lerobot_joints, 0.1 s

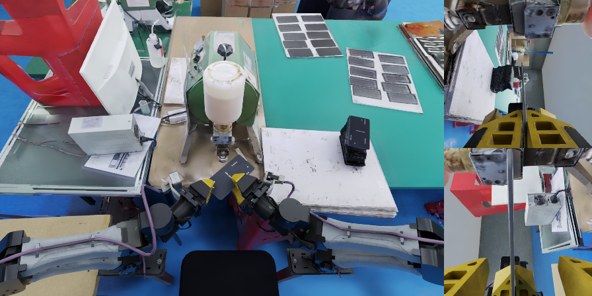R joints 71 57 22 34 25 90, 176 -17 241, 70 72 -3, -1 -3 -100, 57. L joints -73 43 19 23 -30 -90, 168 56 250, 74 -67 -2, 2 -2 100, 2. Camera -115 40 868, 55 -3 -84, -1 -100 2
{"right_j1.pos": 70.5, "right_j2.pos": 57.3, "right_j3.pos": 21.6, "right_j4.pos": 33.6, "right_j5.pos": 24.8, "right_j6.pos": 90.0, "right_grip.pos": 60, "left_j1.pos": -72.5, "left_j2.pos": 43.5, "left_j3.pos": 19.2, "left_j4.pos": 22.6, "left_j5.pos": -30.5, "left_j6.pos": -90.5, "left_grip.pos": 2}

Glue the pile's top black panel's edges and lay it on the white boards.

{"right_j1.pos": 70.1, "right_j2.pos": 57.6, "right_j3.pos": 22.6, "right_j4.pos": 33.9, "right_j5.pos": 24.3, "right_j6.pos": 90.8, "right_grip.pos": 59, "left_j1.pos": -72.5, "left_j2.pos": 43.5, "left_j3.pos": 19.2, "left_j4.pos": 22.7, "left_j5.pos": -30.5, "left_j6.pos": -90.5, "left_grip.pos": 0}
